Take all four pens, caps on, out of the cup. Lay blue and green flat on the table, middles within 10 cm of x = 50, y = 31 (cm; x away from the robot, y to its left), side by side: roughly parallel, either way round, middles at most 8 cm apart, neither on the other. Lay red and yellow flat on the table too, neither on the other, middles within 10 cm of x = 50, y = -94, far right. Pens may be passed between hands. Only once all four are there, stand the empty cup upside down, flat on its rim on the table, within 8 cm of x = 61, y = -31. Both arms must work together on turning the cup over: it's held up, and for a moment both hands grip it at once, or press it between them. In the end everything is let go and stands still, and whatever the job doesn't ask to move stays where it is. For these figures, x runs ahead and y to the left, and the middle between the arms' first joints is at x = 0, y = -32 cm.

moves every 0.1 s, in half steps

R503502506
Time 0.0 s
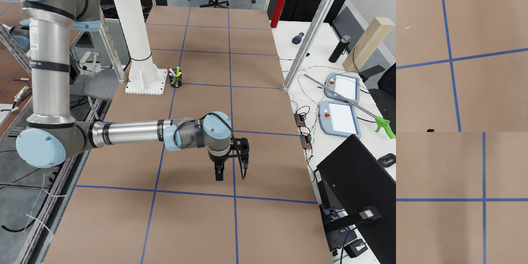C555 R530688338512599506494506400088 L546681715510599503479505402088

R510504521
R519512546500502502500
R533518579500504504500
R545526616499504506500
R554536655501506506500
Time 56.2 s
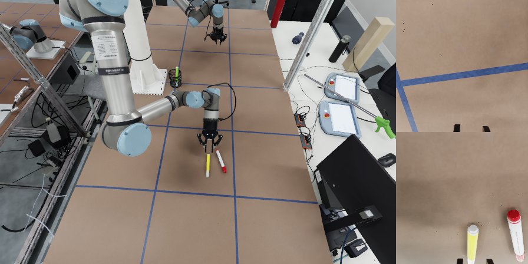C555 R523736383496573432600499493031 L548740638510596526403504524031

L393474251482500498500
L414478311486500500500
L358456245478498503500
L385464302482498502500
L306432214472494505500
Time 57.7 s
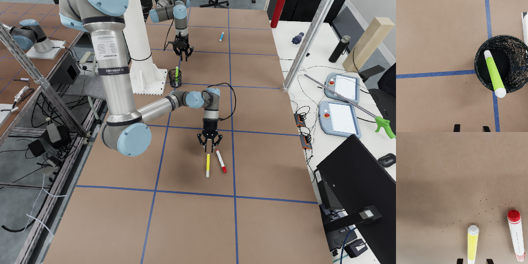C555 R523736384496573432600499493031 L481713548502600494401503515031

L404440433489494507500
L439460457493496505500
L465476478
L483488490
L491494495
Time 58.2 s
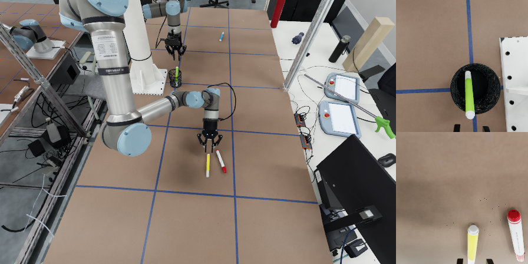C555 R523736384496573432600499493031 L472707542499600490401501513031

L498496496
hold
hold
hold
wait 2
L500514500500500500506
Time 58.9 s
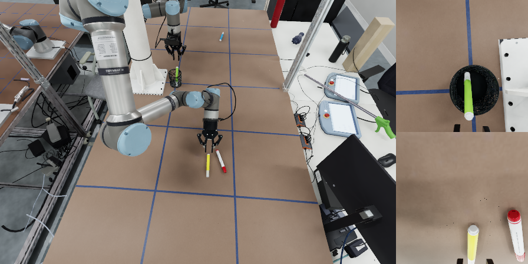C555 R523736384496573432600499493031 L471707541499600490401500513031

L500526500500500500506
L500536498500500500506
L500546498500498500506
L500550498
L498542498
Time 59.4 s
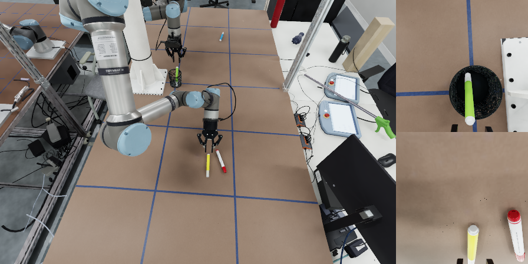C555 R523736384496573432600499493031 L471711541499599490401501512036

L498542498
L498544498
L498546498
L498550496
L498552496
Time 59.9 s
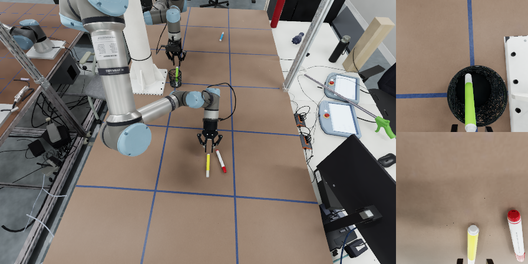C555 R523736384496573432600499493031 L471717540499599490401501512036

L498542498
L498536498
L498532500
L498526500
L500522500
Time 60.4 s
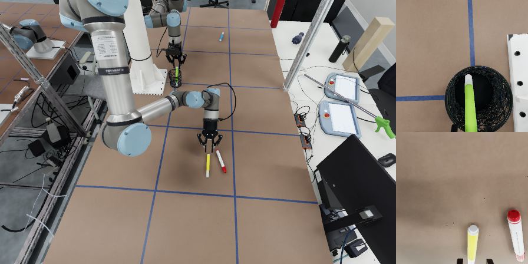C555 R523736384496573432600499493031 L471722539499599490401501512036

L500516500500500500464
L500512500500500500464
L498508502500500500464
L498506502
L498506502500500500478
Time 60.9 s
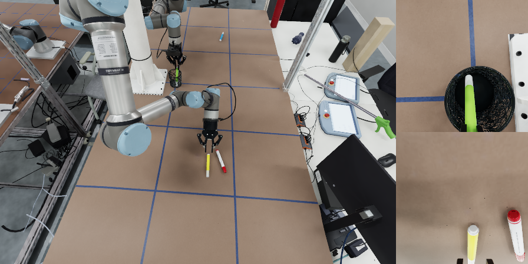C555 R523736384496573432600499493031 L471724539499599489401501512015

L498506502500500500485
L498504502500500500485
L498504502500500500485
L498504502
L498502502
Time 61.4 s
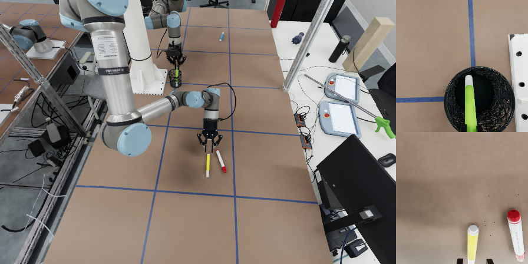C555 R523736384496573432600499493031 L471724539499599489401501512015

L498502502
hold
L501492510
L502482516
L503472522
L503462526
L505456526
L507454525
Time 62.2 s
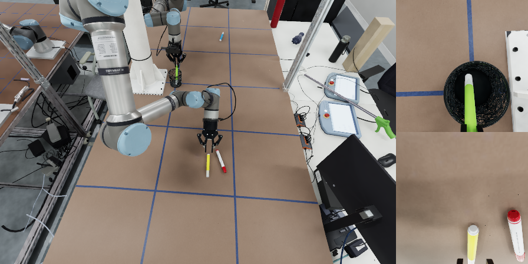C555 R523736384496573432600499493031 L471721542499599489401501512015

L507458523
L506458521
L506456521
L504454522
L504452522
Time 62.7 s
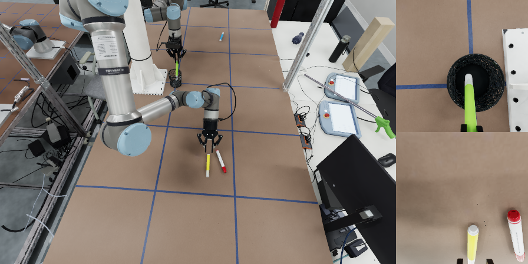C555 R523736384496573432600499493031 L471715546499599489401501512015

L504450522
L504450522
L506454517
L506454515
L506454513
